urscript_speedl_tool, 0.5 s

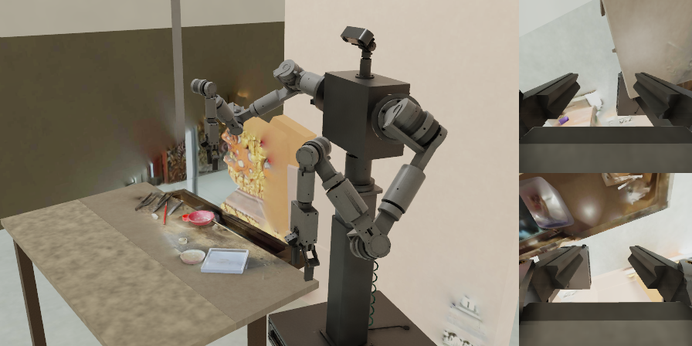R -209 751 2151, -1 100 2, -36 -2 93, 66. L 119 758 1265, -1 100 3, -35 -3 94, 74. Camera 861, 0 34 94, 100 0 0

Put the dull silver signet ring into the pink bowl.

speedl(in_tool([0.056, -0.199, -0.009, 0.01, 0.01, -0.37]), a=5) # right
rq_move(111) # right
speedl(in_tool([0.002, -0.002, -0.002, 0.00, 0.00, 0.00]), a=5) # left
rq_move(0) # left
